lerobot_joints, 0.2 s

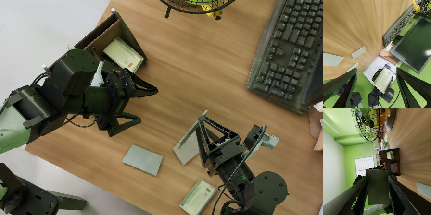R joints -1 75 17 48 -57 88, 296 -95 180, 55 83 -10, -15 -2 -99, 46. L joints -18 71 38 -9 32 -95, 289 38 156, 43 -71 -56, 68 -15 72, 83. Camera 109 -93 947, 24 11 -97, 43 -90 0
{"right_j1.pos": -0.8, "right_j2.pos": 75.2, "right_j3.pos": 16.8, "right_j4.pos": 47.7, "right_j5.pos": -57.2, "right_j6.pos": 87.8, "right_grip.pos": 47, "left_j1.pos": -18.4, "left_j2.pos": 71.2, "left_j3.pos": 38.4, "left_j4.pos": -8.5, "left_j5.pos": 32.1, "left_j6.pos": -95.0, "left_grip.pos": 85}

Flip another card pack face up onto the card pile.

{"right_j1.pos": -0.7, "right_j2.pos": 72.4, "right_j3.pos": 16.4, "right_j4.pos": 54.6, "right_j5.pos": -61.8, "right_j6.pos": 89.8, "right_grip.pos": 43, "left_j1.pos": -16.7, "left_j2.pos": 72.8, "left_j3.pos": 27.7, "left_j4.pos": 26.1, "left_j5.pos": 51.5, "left_j6.pos": -91.1, "left_grip.pos": 85}
